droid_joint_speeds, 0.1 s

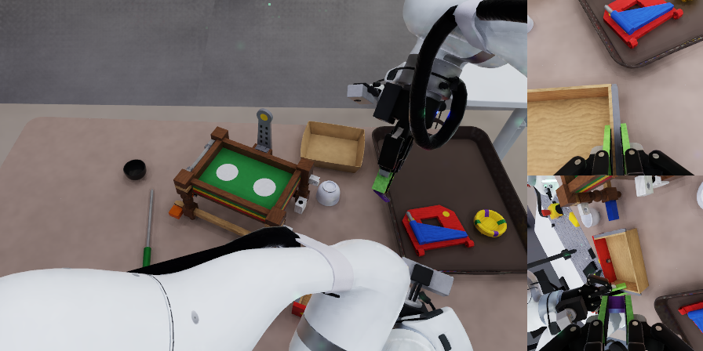R joints -10 14 19 -97 21 75 -45, 452 -248 179, -62 31 -72, 57 -45 -68, 22. L joints -79 28 6 -104 56 144 -95, 282 -268 37, 60 -22 -77, -35 -94 -1, 13. Camera 12 -52 743, 63 2 -78, 3 -100 0

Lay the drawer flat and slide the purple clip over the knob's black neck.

[0.00, 0.00, 0.00, 0.00, 0.00, 0.00, 0.00, 1.00, 0.01, 0.00, -0.01, 0.00, -0.02, 0.00, 0.02, 0.97]
